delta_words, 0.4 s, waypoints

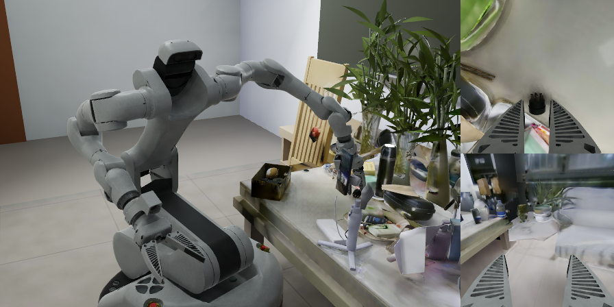R -121 672 997, 62 38 -69, -75 0 -67, 119. L 531 819 1776, 29 96 1, -77 23 60, 50. Base. Camera 846, 0 34 94, 100 0 0

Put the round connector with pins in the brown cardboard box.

R right 0 L left 1 near 1 tipaway 0 close 6 B500500500
